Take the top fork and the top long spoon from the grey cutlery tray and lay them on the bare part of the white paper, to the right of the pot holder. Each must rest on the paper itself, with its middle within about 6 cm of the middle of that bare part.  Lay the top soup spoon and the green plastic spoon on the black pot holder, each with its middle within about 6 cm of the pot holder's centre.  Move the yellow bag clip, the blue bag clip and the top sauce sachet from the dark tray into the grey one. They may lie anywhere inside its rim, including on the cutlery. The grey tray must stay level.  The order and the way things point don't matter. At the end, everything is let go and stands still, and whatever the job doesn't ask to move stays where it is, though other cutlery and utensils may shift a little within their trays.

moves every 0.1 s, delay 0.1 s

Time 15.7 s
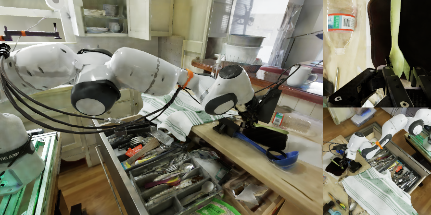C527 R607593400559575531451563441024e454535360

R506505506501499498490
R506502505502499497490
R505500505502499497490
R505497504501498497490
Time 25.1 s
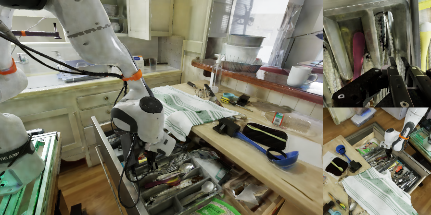C527 R491635373499597525468476592013e426479355

R516504515502496498500
R516504515502496498500
R513504512501497498500
R509504507
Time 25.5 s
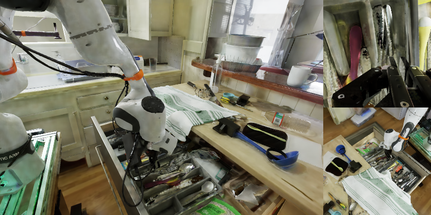C527 R494635376500597526466476591013e427480355

R505503503
R502501500
R500500498
R499498498
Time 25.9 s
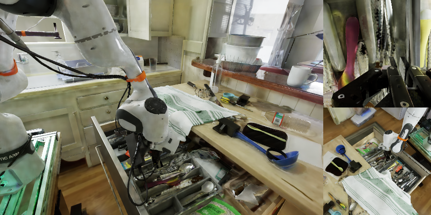C527 R496636378500596526465475590013e429482356

R498498498
R498498499
R498498499
R498498499
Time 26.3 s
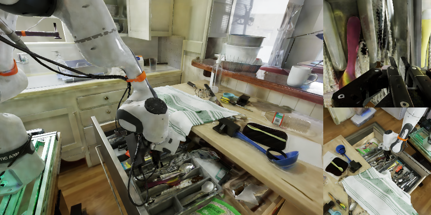C527 R496636377500596526464476590013e429482355

R498498499
R498498499
R498498499
R498504499
R498510500
R498510500
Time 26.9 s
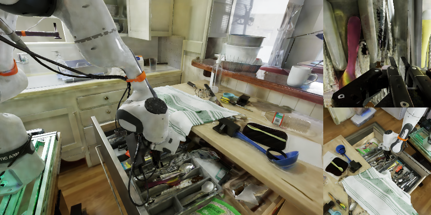C527 R496636377500597526464476590013e429482355

R498514501
R499516501
R500516502
R500515502
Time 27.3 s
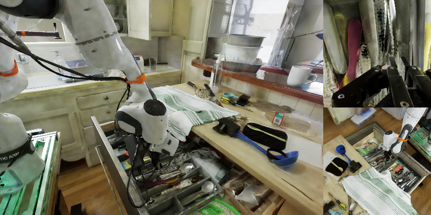C527 R495638377500597525464476590013e430483355

R502513502
R503512502
R504511502
R504511502
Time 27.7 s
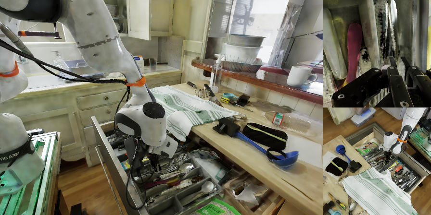C527 R494640377500597525464477591013e431484355

R505512502
R505512502
R505512502
R505511503
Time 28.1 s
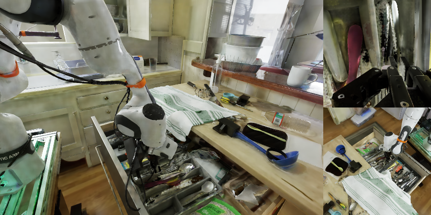C527 R494642377500597525465477591013e432485355

R505509503
R505507503
R505507502
R505506502
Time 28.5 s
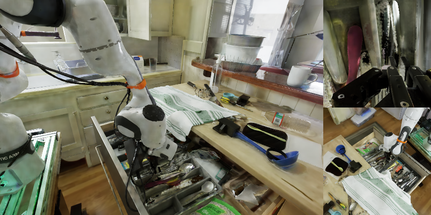C527 R494643377500597525465477591013e433486355

R505506502
R505506502
R504505501
R503504499
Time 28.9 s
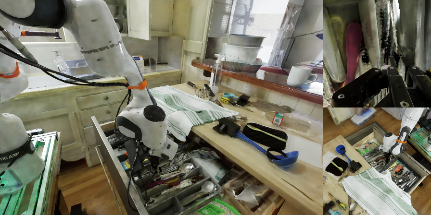C527 R495643378500597525464476590013e433486355

R501503498
R501503497
R501503497
R501503497
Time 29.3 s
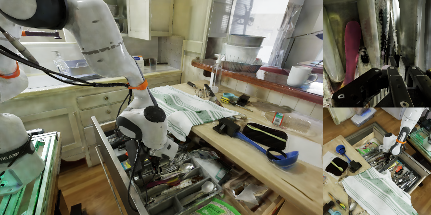C527 R495644378500597526464476590013e434487355

R501503497
R501503497
R501503497
R501503497
R501503497
R501503497
R501503497500501500487
R501503497500501500487
R500503498500500501490
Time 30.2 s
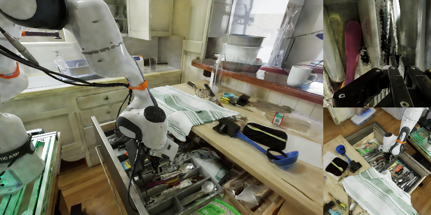C527 R495644378500597526464476590010e434487355

R500502498500500501492
R500502498500500501492
R500502498500500501492
R500502498
R500502498
R500502498
R500502498
R500498498
R500493499
R501486499
R502478500
R502467500
R500456502
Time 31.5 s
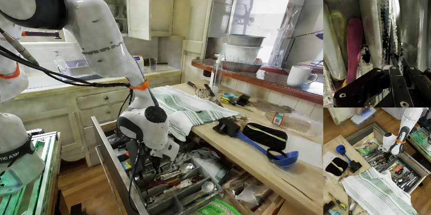C527 R496643377500596526464475590009e433487354

R499458502
R496465502
R491475503
R487484503498500502492
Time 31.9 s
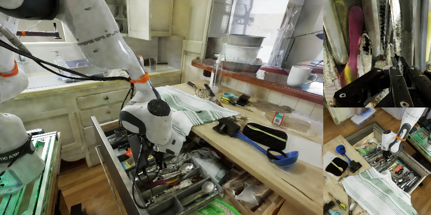C527 R500636377502596528464475590009e430483354

R485488502498501503492
R485488502498501503492
R488487502
R493488501
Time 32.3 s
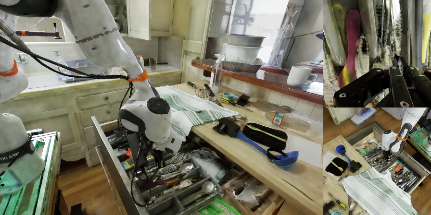C527 R498635378500596527464475590009e429482355

R497491500
R499496499
hold
R501503499
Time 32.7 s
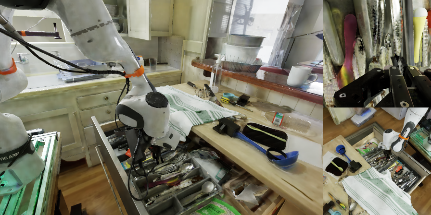C527 R496631378500597526465476590009e426479356

R502504500
R502504501
R502503501
R502504501
R502503501
R502503501
R503503501
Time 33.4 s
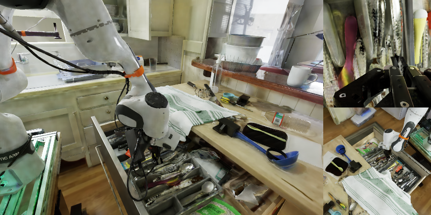C527 R496632378500597526465476590009e426479356

R504502501
R504501501
R504500500
R502500500
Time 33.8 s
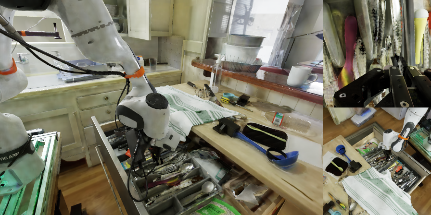C527 R496632378499597526465475590009e426480356

hold
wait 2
R503491496500504499492
R507482492500508499492
R512467486500516499492
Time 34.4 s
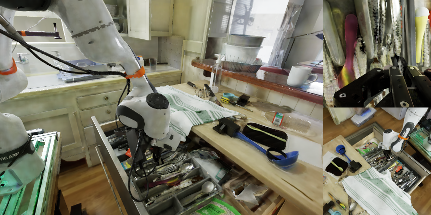C527 R497632378500597526466475591009e426479356

R515453481500522500492
R515442478500525500492
R513437478501526501492
R511436480501527501492
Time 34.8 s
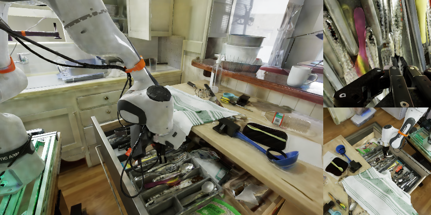C527 R503622372506597525484476596009e421476355

R509437481500527501492
R511442484500527501492
R512446486501527502492
R520455492501522502492
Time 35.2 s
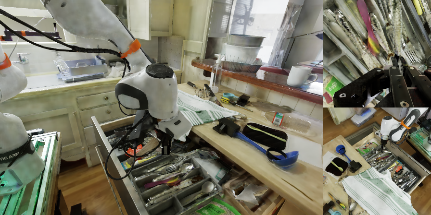C527 R509606365514597522510476597009e412470355

R527462496501516502492
R524473499501510502492
R530483504501506502492
R536491507501504502492
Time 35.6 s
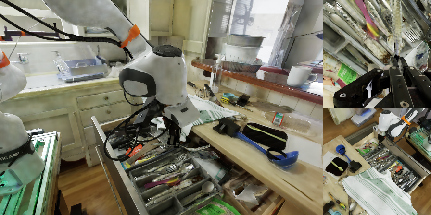C527 R517595363517596521525476594009e410469355

R544496509500502502492
R536500508
R538501508
R541501509
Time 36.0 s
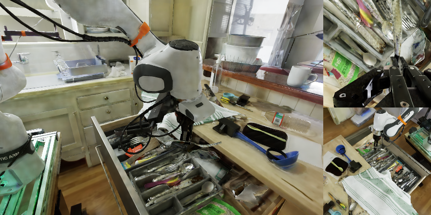C527 R528592365518596520526475593009e415472355

R547499510
R538499509
R540499509
R542499509
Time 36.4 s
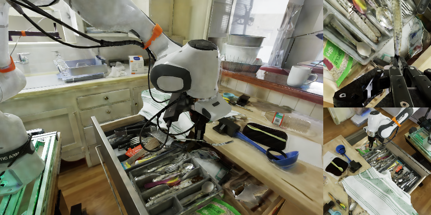C527 R539592367517596521526475593009e423477356

R548498510
R539498509
R541500510
R542502511
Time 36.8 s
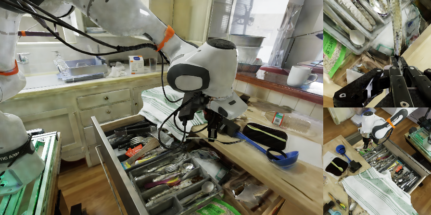C527 R550591368517596521526475593009e430483356

R543502512
R538508513
R531513512
R524516512
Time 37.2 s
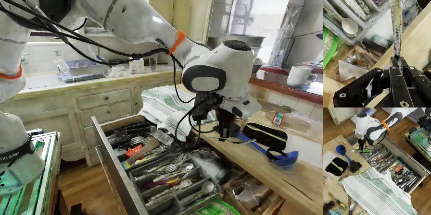C527 R560592370517596521527475593009e437491357

R518515511
R513512510
R510509508
R507507507
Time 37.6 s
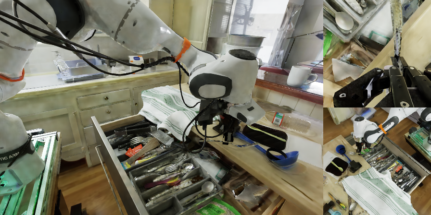C527 R565597372517596521527475593009e441497357

R505504507
R504504506
R503505506
R502505506
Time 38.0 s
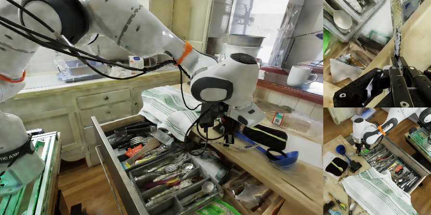C527 R566600372517596521527475593008e443499358

R502503505
R502501505
R502500506
R501500506
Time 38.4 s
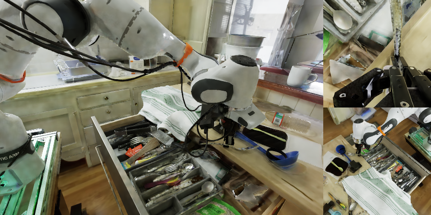C527 R566601372516596521527475593008e443500358

R501500505500501501530
R501500505500501501530
R501500505499501501529
R500499504500501501520
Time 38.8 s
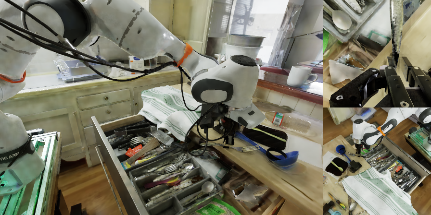C527 R566601373516596521527475593023e444500358

R500499502500500501511
hold
hold
hold
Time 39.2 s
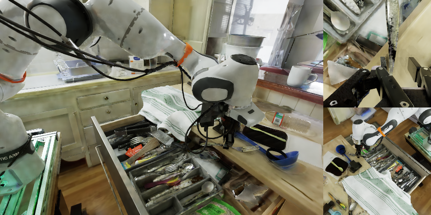C527 R567601374516597520528476593039e444501359

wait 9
R498495501
R496489502
R491489503497500493500
R485490505493501487500
R478493506490501481500
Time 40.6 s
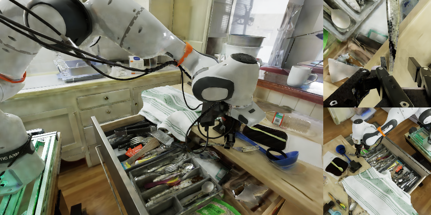C527 R568600374519596520528476593039e443500360

R468496506487501479500
R462497503486502478500
R459497500485503478500
R457497499485503478500
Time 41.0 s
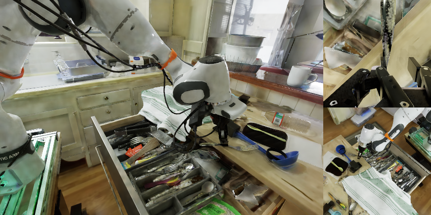C527 R566600377540591509524480595039e437492366

R457498500486503478500
R457499502486503478500
R459499502487503479500
R467498502490503484500
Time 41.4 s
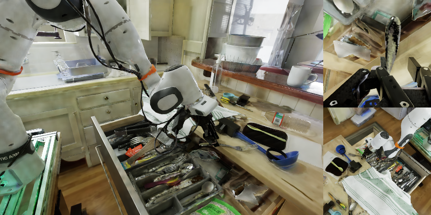C527 R557602378559581494524490597039e430489378

R474500501491502486500
R480501497492503487500
R482503494493503488500
R484503495493503488500
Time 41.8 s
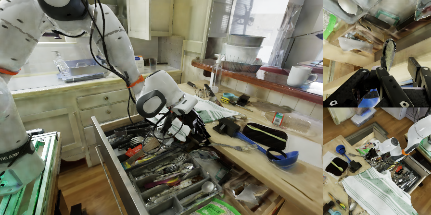C527 R550603380568572486524496597039e424492394

R488500495495502490500
R491499494496502492500
R493499493497502493500
R494499492498502494500
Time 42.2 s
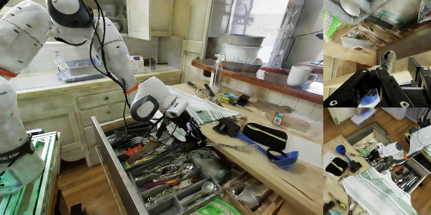C527 R547606381572566481525500597039e422498403

R494498493498502495500
R494496494499501495500
R495494494500501496500
R496492494500501496500
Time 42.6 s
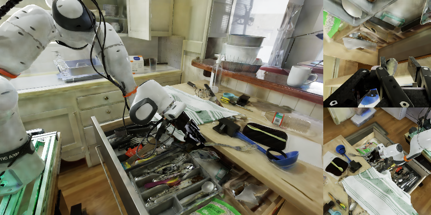C527 R547608381574565480526501597039e421501406

R496491494500501496500
R496491494500501496500
R496491495500501497500
R495494495
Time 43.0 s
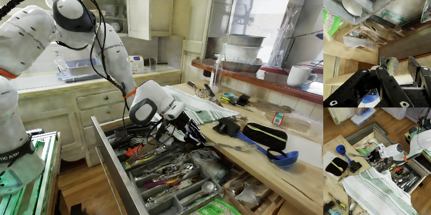C527 R547607380575563479526501597039e421502406

R496496497
R497498499
R498499500
hold
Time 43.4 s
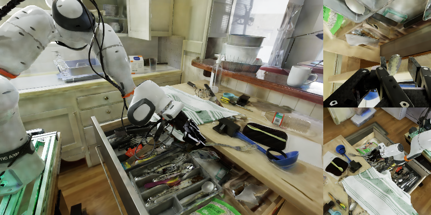C527 R546606379575562479527501596039e420501407

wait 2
R499501500501501500500
R499504500
R498506499501503500500
R498509500500503500500
R498509500
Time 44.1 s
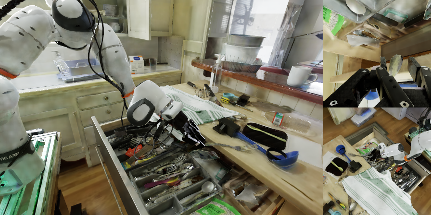C527 R546606379575562478528500596039e420502407

R499508501
R501507499499501501462
R502505498499501501462
R502504498499501501465
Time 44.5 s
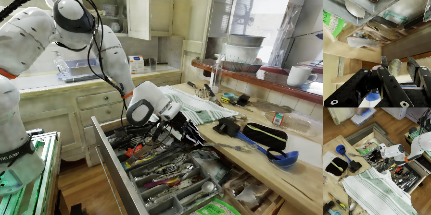C527 R545607380575562477529499596031e419503409

R502504498499501501474
R502504499500501501482
R502504500500500501483
R502504501500500501483
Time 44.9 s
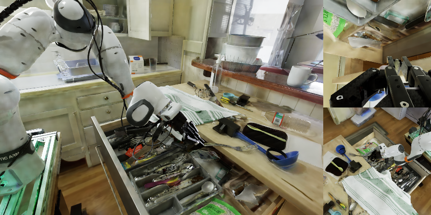C527 R545607379575562477530500595018e419503409

R502503500
R502503501
R501504501
R501504501
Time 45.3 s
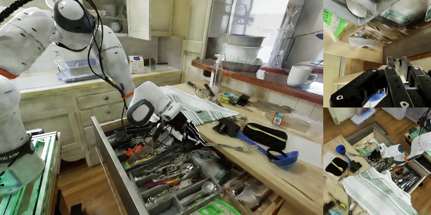C527 R545607379575562476530500595018e419503409

R500499501
R500494501
R500486501
R500478501
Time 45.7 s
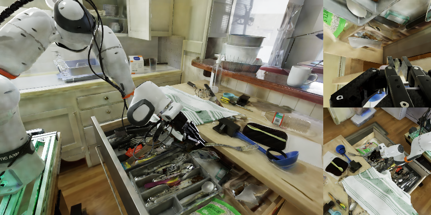C527 R545607379575562476530500595018e419503409

R499466502
R498455502
R496460502
R494470502
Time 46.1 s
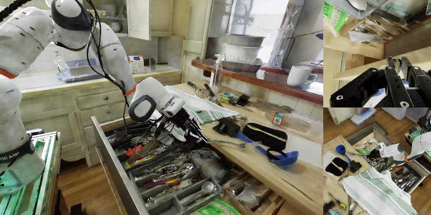C527 R547602379575562475531501595018e418502409

R491481500
R490487498
R490489497
R490489498
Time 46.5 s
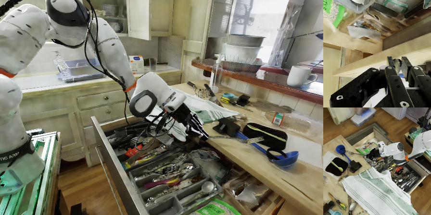C527 R548598379574562475531500595018e416499409

R492488499
R494489501
R497492502
R499495501
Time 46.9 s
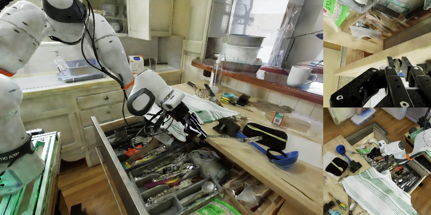C527 R545596379574563476530501595018e414496407

hold
R502501500
R502502500
R503502500
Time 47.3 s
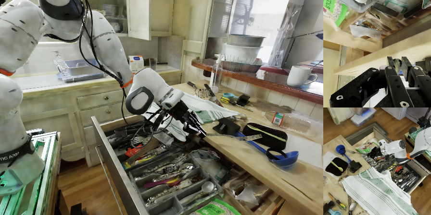C527 R545595379574563477530500595018e414494406

R503502500
R503502500
R503503500
R503503500
R503502500
R503502501
R503501501
